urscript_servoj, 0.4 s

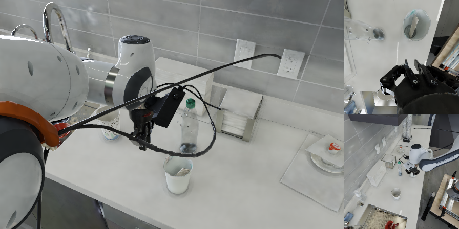R joints 1 -4 23 -128 1 125 -89, 470 209 317, 0 -1 -100, -93 -37 1, 30. Camera 91 -242 950, 56 50 -66, 67 -74 0
servoj([0.0208, -0.0719, 0.3951, -2.2374, 0.0257, 2.1865, -1.5496])
rq_move(169)

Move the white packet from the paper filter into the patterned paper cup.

servoj([-0.0315, -0.0864, 0.3197, -2.2372, 0.0319, 2.1855, -1.7377])
rq_move(168)
